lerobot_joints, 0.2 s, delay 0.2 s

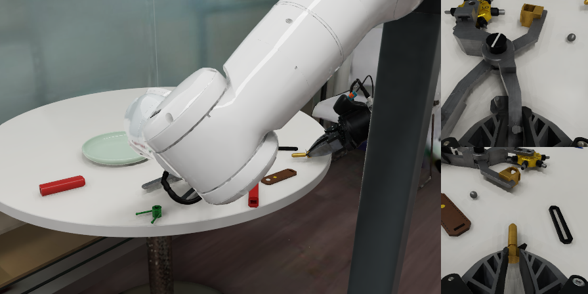R joints -43 -9 -39 -129 42 -17 -42, 227 -172 23, 71 37 -60, 48 -88 3, 15. L joints 68 -40 -38 -98 -20 20 -42, 355 64 15, 12 -69 -71, -98 -18 0, 12. Camera -180 770 465, 53 -75 -39, -82 -58 0
{"right_j1.pos": -42.8, "right_j2.pos": -8.6, "right_j3.pos": -39.1, "right_j4.pos": -128.9, "right_j5.pos": 42.1, "right_j6.pos": -17.4, "right_j7.pos": -42.4, "right_grip.pos": 14, "left_j1.pos": 68.2, "left_j2.pos": -39.9, "left_j3.pos": -38.0, "left_j4.pos": -98.4, "left_j5.pos": -19.9, "left_j6.pos": 20.3, "left_j7.pos": -41.9, "left_grip.pos": 11}

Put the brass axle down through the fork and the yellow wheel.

{"right_j1.pos": -29.6, "right_j2.pos": -0.8, "right_j3.pos": -30.0, "right_j4.pos": -140.8, "right_j5.pos": 39.3, "right_j6.pos": 20.5, "right_j7.pos": -25.5, "right_grip.pos": 0, "left_j1.pos": 68.2, "left_j2.pos": -39.9, "left_j3.pos": -38.0, "left_j4.pos": -98.4, "left_j5.pos": -19.9, "left_j6.pos": 20.3, "left_j7.pos": -41.9, "left_grip.pos": 0}
